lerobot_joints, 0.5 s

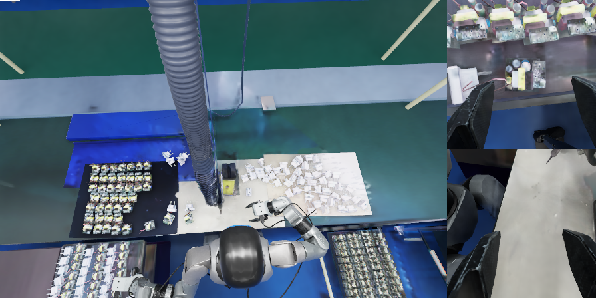R joints -7 -57 16 -33 21 18 69, 151 -73 103, -14 79 -59, 99 17 -1, 51. L joints 31 20 80 6 -47 61 6, -90 476 -17, 7 55 -83, 99 -10 1, 63. Camera 67 52 1064, 39 -3 -92, -6 -100 0
{"right_j1.pos": -6.7, "right_j2.pos": -57.2, "right_j3.pos": 15.8, "right_j4.pos": -32.6, "right_j5.pos": 21.3, "right_j6.pos": 17.7, "right_j7.pos": 69.4, "right_grip.pos": 62, "left_j1.pos": 30.8, "left_j2.pos": 20.2, "left_j3.pos": 79.7, "left_j4.pos": 5.7, "left_j5.pos": -46.7, "left_j6.pos": 61.1, "left_j7.pos": 5.8, "left_grip.pos": 76}

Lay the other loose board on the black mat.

{"right_j1.pos": -6.7, "right_j2.pos": -57.2, "right_j3.pos": 15.8, "right_j4.pos": -32.6, "right_j5.pos": 21.3, "right_j6.pos": 17.7, "right_j7.pos": 69.4, "right_grip.pos": 62, "left_j1.pos": 28.2, "left_j2.pos": 23.6, "left_j3.pos": 73.7, "left_j4.pos": 22.1, "left_j5.pos": -39.7, "left_j6.pos": 47.8, "left_j7.pos": -2.2, "left_grip.pos": 76}
